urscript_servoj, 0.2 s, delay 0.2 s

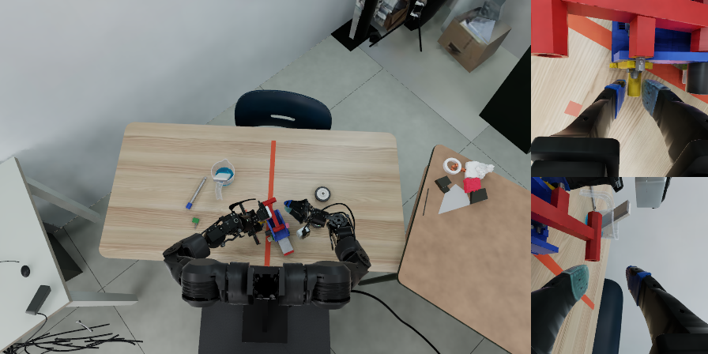R joints 20 30 -44 43 -46 -34 61, 289 -71 125, 36 93 -12, 14 7 99, 34. L joints -22 -31 64 82 -27 -14 35, 242 31 51, 24 -45 -86, -91 -42 -3, 14. Camera -41 -6 1324, 35 1 -94, 2 -100 -1
servoj([0.3408, 0.5217, -0.7602, 0.7527, -0.8088, -0.5959, 1.0731]) # right
rq_move(162) # right
servoj([-0.3901, -0.5472, 1.1229, 1.4350, -0.4783, -0.2376, 0.6176]) # left
rq_move(217) # left

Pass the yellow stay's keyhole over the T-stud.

servoj([-0.2953, -0.5464, 1.2207, 1.5394, -0.1653, 0.0405, 0.6041]) # left
